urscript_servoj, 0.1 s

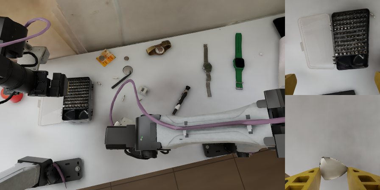R joints 81 99 64 -55 0 28, 47 -15 50, 0 1 -100, 80 -60 0, 31. L joints -15 76 72 -78 -1 -5, 233 249 182, 16 -2 -99, -18 -98 -1, 94. Camera 7 2 689, 30 -5 -95, -16 -99 0
servoj([1.4110, 1.7229, 1.1223, -0.9542, 0.0031, 0.4811]) # right
rq_move(171) # right
servoj([-0.2656, 1.3238, 1.2644, -1.3548, -0.0176, -0.0884]) # left
rq_move(1) # left

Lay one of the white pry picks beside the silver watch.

servoj([1.4022, 1.7205, 1.1226, -0.9616, -0.0020, 0.4711]) # right
rq_move(181) # right
rq_move(0) # left
